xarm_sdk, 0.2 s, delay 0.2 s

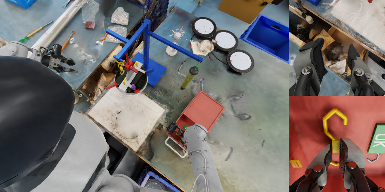R 363 -405 23, 0 0 -100, 100 -8 0, 10. L 288 362 252, 51 -64 -58, -79 -62 -1, 31. Camera 190 -218 992, 25 18 -95, 58 -81 0
right.set_servo_cartesian([362.9, -404.9, 22.6, -180.0, 0.3, 85.1])
right.set_gripper_position(71)
left.set_servo_cartesian([287.8, 362.3, 251.8, -179.1, -54.6, -52.6])
left.set_gripper_position(220)

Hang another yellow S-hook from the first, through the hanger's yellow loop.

right.set_servo_cartesian([358.7, -387.3, 68.6, -182.7, 0.1, 85.7])
right.set_gripper_position(0)
left.set_servo_cartesian([287.8, 362.5, 251.7, -179.2, -54.7, -52.4])
left.set_gripper_position(222)
